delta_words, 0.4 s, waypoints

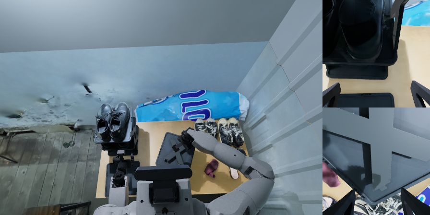R 153 1175 352, 0 100 -2, -58 2 82, 58. L -259 1180 280, -4 62 78, 100 -1 6, 89. Camera 1436, -1 87 48, 100 1 0

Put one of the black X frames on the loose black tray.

R down 16 away 9 tipaway 3 tipright 4 close 1
